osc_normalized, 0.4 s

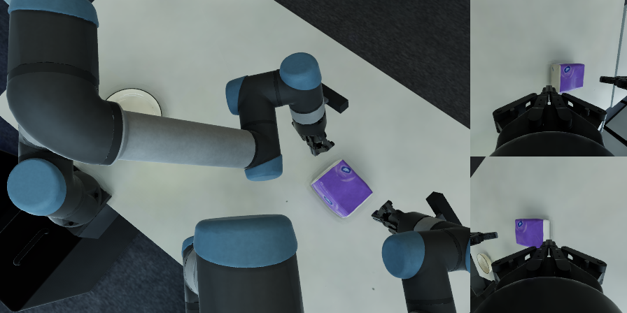R 446 -403 109, 8 41 -91, -18 -89 -41, 1. L 488 -179 110, -8 -41 -91, -18 -89 42, 1. Camera 159 -178 1059, 19 15 -97, 62 -78 0

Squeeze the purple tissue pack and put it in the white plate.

[-0.003, -0.001, -0.003, 0.000, 0.000, 0.000, 1.00, -0.003, 0.002, -0.001, 0.000, 0.000, 0.000, 1.00]
